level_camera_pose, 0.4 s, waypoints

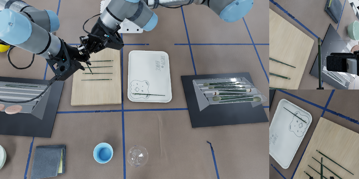R -163 605 373, 38 90 22, -77 44 -46, 32. L -175 622 432, -60 72 -35, -62 -69 -36, 3. Camera 808, 5 91 41, 100 -6 0
R459651343538590522423544454032 L456656358440572465438431464003

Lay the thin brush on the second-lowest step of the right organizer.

R460656346537590522422543454020 L456656358440572465438431464000
